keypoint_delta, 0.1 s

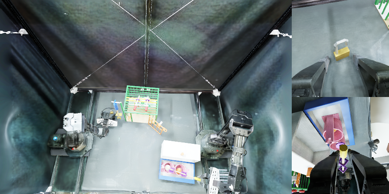R 324 1047 -15, -42 90 13, -33 -2 -95, 13. L -250 1223 440, 13 49 86, 99 1 -15, 44. Camera 1234, 2 90 44, 100 -2 0

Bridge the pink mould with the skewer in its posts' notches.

R502511518491499485502500509 L500500500504500499496500501
